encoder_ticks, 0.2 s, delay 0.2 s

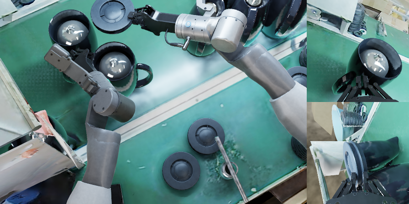R joints 28 22 -18 -83 125 24 -41, 625 -116 293, 72 55 -42, -33 -26 -91, 15. L joints -37 4 47 -69 -65 3 56, 648 63 215, 87 11 -47, 30 -89 34, 5. Camera 197 61 1087, 25 -14 -96, -48 -88 0
2365,2298,1846,1101,3470,2316,1587,15,1622,2093,2579,1261,1309,2086,2684,5

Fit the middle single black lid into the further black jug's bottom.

2513,2229,1781,1320,3452,2427,1647,0,1622,2093,2579,1261,1309,2086,2684,5
